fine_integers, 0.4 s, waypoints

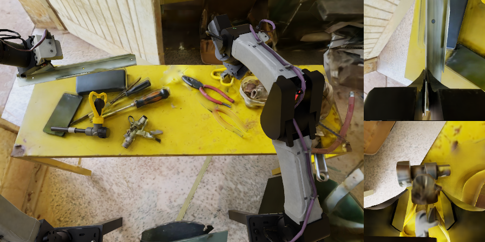R 547 -263 24, 35 -64 -68, -87 -49 0, 59. L 495 368 122, 40 -43 -81, -92 -19 -35, 2. Camera 96 -5 613, 38 -4 -92, -5 -100 3
54683,-26259,2431,22074,-12958,9540,5941,49539,36820,12173,21826,-19627,9438,191

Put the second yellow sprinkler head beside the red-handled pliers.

54660,-26271,2429,22077,-12936,9526,1739,49549,36821,12163,21832,-19627,9426,0
